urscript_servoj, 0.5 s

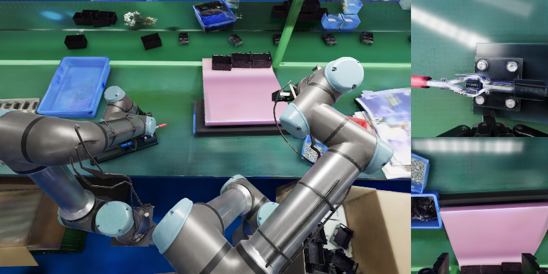R joints 45 -127 111 -95 -69 -41, 375 -333 424, 48 3 -88, -1 100 3, 87. L joints 80 -76 126 -148 -100 -35, 497 280 45, 10 -20 -97, -41 89 -23, 0. Camera -122 -46 1039, 49 1 -87, 1 -100 0
servoj([0.7872, -2.2133, 1.9435, -1.6504, -1.2064, -0.7141]) # right
rq_move(2) # right
servoj([1.3999, -1.3224, 2.1972, -2.5820, -1.7528, -0.6144]) # left
rq_move(254) # left

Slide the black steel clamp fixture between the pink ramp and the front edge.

servoj([1.3943, -1.3205, 2.2068, -2.5811, -1.7557, -0.5862]) # left
